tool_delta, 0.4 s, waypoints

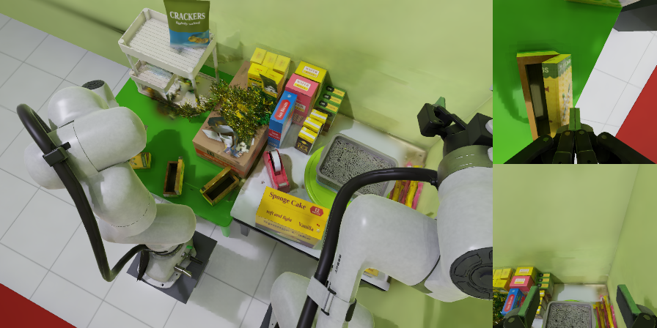R 379 498 305, 39 42 82, 90 0 -43, 91. L -458 1165 505, 1 95 -31, 4 -31 -95, 0. Camera 1239, 0 92 39, 100 0 0

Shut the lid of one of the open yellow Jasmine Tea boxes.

R500500500500500499500 L500499501500500500501
